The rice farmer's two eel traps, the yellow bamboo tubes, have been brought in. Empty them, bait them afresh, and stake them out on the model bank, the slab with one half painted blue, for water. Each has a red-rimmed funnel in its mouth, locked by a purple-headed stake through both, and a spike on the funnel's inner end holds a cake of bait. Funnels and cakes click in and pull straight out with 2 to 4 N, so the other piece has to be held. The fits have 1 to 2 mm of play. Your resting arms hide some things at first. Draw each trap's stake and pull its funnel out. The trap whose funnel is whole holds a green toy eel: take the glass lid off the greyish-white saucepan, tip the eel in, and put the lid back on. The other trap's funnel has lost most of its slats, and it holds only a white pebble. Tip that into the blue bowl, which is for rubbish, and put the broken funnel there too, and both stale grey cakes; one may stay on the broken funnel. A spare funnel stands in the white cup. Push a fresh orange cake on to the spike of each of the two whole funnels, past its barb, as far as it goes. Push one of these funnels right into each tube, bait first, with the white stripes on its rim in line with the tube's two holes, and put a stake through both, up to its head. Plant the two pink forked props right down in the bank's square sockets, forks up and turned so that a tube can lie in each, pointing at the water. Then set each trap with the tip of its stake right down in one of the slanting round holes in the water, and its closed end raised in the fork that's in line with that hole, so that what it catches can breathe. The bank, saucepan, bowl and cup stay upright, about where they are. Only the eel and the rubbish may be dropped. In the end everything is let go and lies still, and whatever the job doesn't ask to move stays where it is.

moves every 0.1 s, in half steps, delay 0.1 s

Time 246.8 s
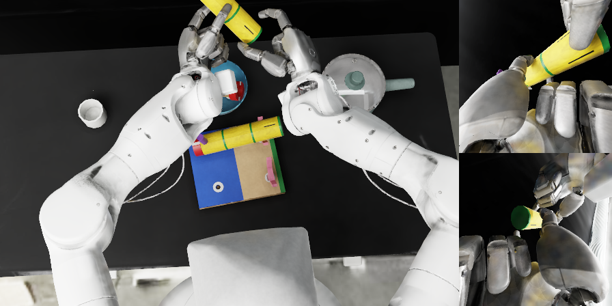C574 R515751382423541549447500415070e600723286 L499740394564470571471576558045e435725279

R494504504
R494504504
R494504504
R494502504
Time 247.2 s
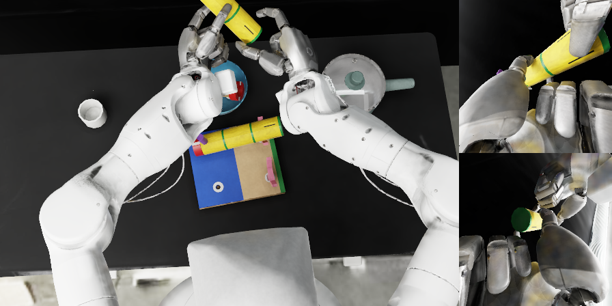C574 R513752383423541549447500415070e599724287 L499740394564470571471576558045e435725279

R494504504
R494504504
R492504503
R492504503
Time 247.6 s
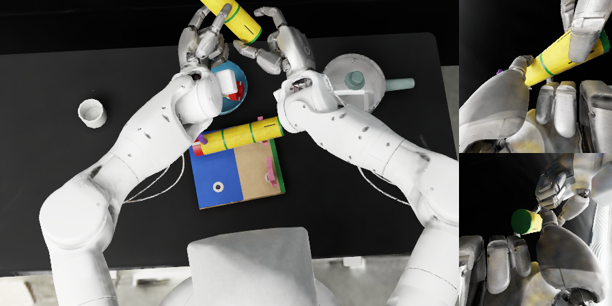C574 R512752384423542549447500415070e597724287 L499740394564470571471576558045e435725279

R497502501500498500465
R500500500500498500465
R502500501498500499487
R500502500498500499495
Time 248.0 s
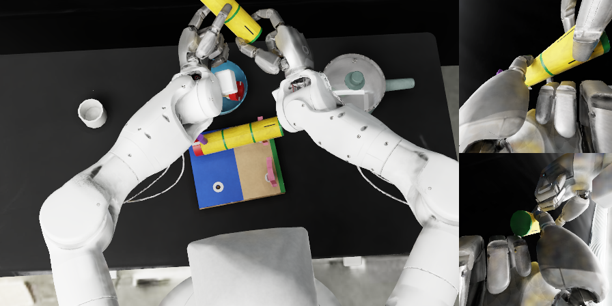C574 R512753384423542548448500415046e597724288 L499740394564470571471576558045e435725279

R500502500500500500495
R502500501500500500495
R502500501500500500505
hold
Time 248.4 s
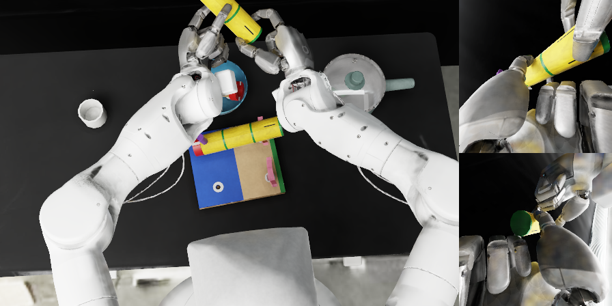C574 R512753384423542548448500415046e597724288 L499740394564470571471576558045e435725279

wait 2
L500500500500500500530
L500500500500500500530
L500500500500500500517
hold
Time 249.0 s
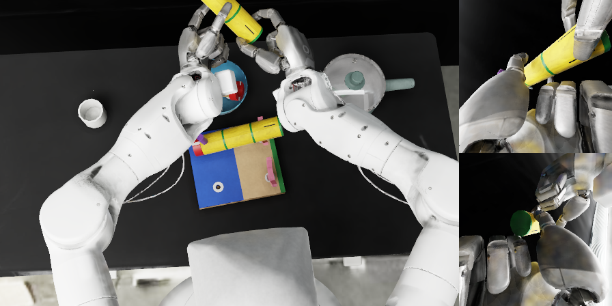C574 R512753385423542548447500415046e597724288 L499740394564470571471576558068e435725279

hold
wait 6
L495504496499504502500e492498499
L483520484497510503500e472492490
L463542465491516505500e443486481
